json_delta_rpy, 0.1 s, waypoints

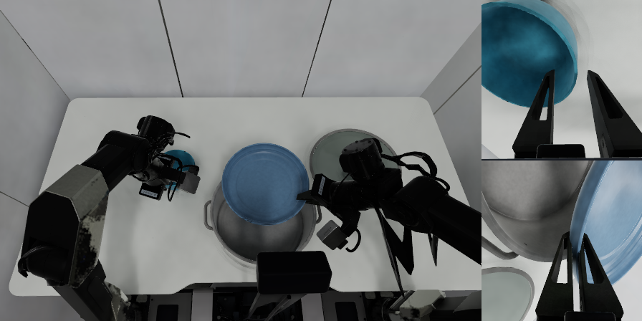R 234 -94 152, 23 63 -74, 25 70 67, 8. L 311 235 70, 18 -5 -98, -94 30 -19, 31. Camera 6 53 764, 47 -2 -88, -1 -100 1

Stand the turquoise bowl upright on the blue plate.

{"right": {"position": {"x": 11.9, "y": 8.0, "z": -25.8}, "rotation": {"roll": -7.9, "pitch": 3.8, "yaw": -0.8}, "grip": 0.00}, "left": {"position": {"x": 1.2, "y": 0.1, "z": -21.1}, "rotation": {"roll": 0.3, "pitch": 1.2, "yaw": 0.0}, "grip": 0.20}}
